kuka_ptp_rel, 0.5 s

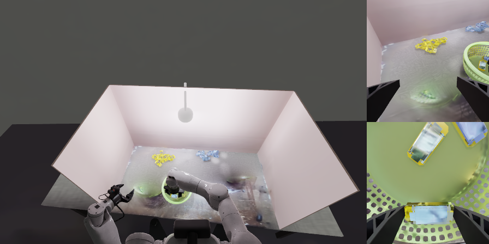R joints -26 -96 -4 -51 163 16 -76, 373 115 54, -12 2 -99, -24 -97 1, 61. L joints 103 -73 -140 -113 14 35 -81, 366 411 229, 76 -31 -56, -39 -92 -3, 90. Camera -52 13 1322, 68 2 -73, 1 -100 -2

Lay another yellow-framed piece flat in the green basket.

R: PTP_REL {A1 -1.50, A2 -1.11, A3 -0.10, A4 3.40, A5 -0.93, A6 1.43, A7 1.56}
R: GRIP(47.7)
